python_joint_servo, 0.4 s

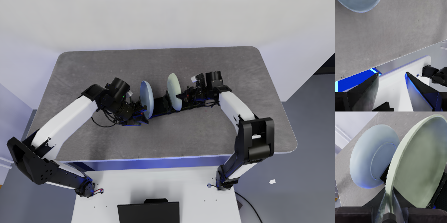R joints 8 91 65 -22 -53 -7, 368 -120 174, 29 83 -47, 65 -53 -54, 6. L joints -35 87 81 -64 29 -35, 220 41 200, -6 -56 -82, -7 -82 57, 36. Camera -123 -50 870, 51 -2 -86, -5 -100 0
right.servo_j([0.136, 1.592, 1.128, -0.385, -0.919, -0.115])
right.gripper.move(0.006)
left.servo_j([-0.606, 1.513, 1.412, -1.122, 0.506, -0.614])
left.gripper.move(0.036)

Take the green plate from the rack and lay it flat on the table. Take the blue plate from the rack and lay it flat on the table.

right.servo_j([0.134, 1.589, 1.127, -0.385, -0.912, -0.110])
right.gripper.move(0.034)
left.servo_j([-0.626, 1.463, 1.340, -0.950, 0.379, -0.596])
